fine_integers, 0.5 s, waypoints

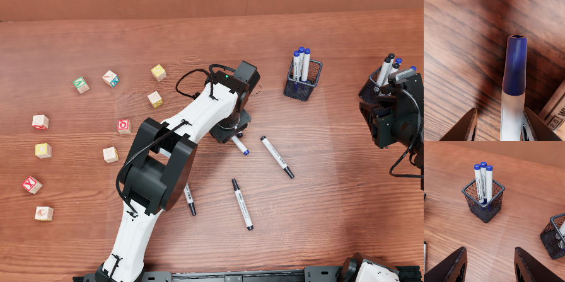R 339 -286 232, 76 28 -59, 34 -94 -1, 36. L 376 7 17, 0 -1 -100, 58 -82 1, 32. Camera 29 32 896, 35 2 -94, -3 -100 -3
33907,-28603,23220,-26282,-4531,-13254,3554,37573,675,1708,29836,9513,-13,3187

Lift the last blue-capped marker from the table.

33909,-28606,23212,-26270,-4551,-13258,6548,37314,989,1009,29958,9552,-236,2318
